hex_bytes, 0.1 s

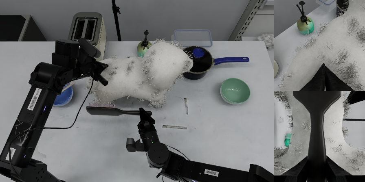R -3 695 260, -27 3 96, -3 -100 3, 23. L -136 613 407, 53 67 52, 69 2 -72, 0. Camera 895, -3 89 45, 100 3 0

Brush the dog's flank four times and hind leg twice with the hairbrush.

7CF7E38808107F67F1FFF8008008007FE7F77FEFFF
